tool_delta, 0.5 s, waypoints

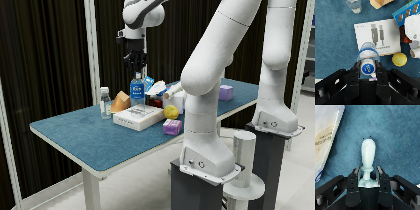R 244 528 1494, -1 100 -2, 97 1 25, 34. L -93 313 1288, 0 100 0, 71 0 71, 27. Camera 564, 0 34 94, 100 0 0

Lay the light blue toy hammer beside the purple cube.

R505494506499501501484 L504501491500500501539
